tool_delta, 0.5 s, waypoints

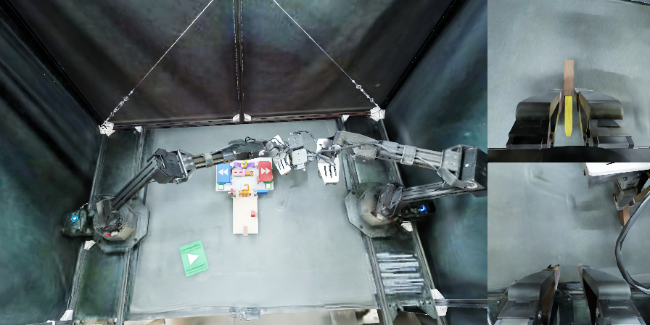R 254 884 383, 0 100 0, 0 0 100, 21. L 180 998 490, 67 72 15, 23 -1 -97, 11. Camera 1036, -2 90 43, 100 2 0

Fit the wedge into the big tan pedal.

R500500500500500500501 L512499492500503501489
